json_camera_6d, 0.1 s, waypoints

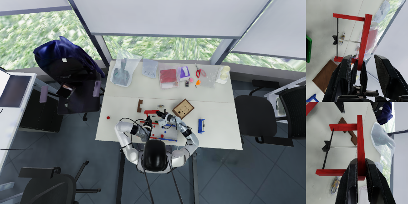R 32 86 1010, -78 -28 56, -19 -74 -64, 10. L -25 125 985, 15 -64 75, -31 -75 -58, 33. Camera 1122, 1 -32 -95
{"right": {"position": [0.032, 0.086, 1.010], "rotation": [-0.598, 0.609, -0.521, -0.193, -0.741, -0.643], "gripper": 0.010}, "left": {"position": [-0.025, 0.125, 0.985], "rotation": [-0.941, 0.144, 0.307, -0.306, -0.752, -0.584], "gripper": 0.033}}

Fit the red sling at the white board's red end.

{"right": {"position": [0.036, 0.074, 1.000], "rotation": [-0.608, 0.613, -0.505, -0.174, -0.723, -0.669], "gripper": 0.000}, "left": {"position": [-0.019, 0.110, 0.981], "rotation": [-0.964, 0.031, 0.265, -0.204, -0.725, -0.658], "gripper": 0.033}}
